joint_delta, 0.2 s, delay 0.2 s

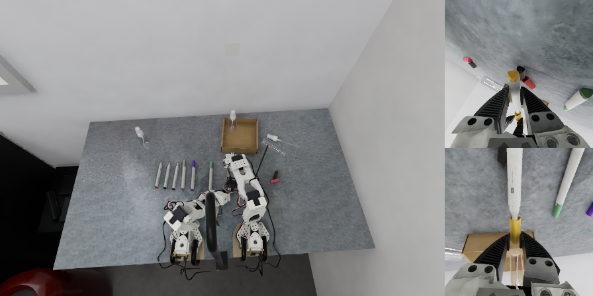R joints -18 4 14 52 71, 241 -43 76, 36 9 -93, 10 99 13, 10. L joints 40 -13 80 -24 130, 143 -28 36, 53 -54 -65, 30 84 -45, 11. Camera -135 -18 891, 48 0 -88, -4 -100 -2

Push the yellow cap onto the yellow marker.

R474433634444482490 L493501497487500489
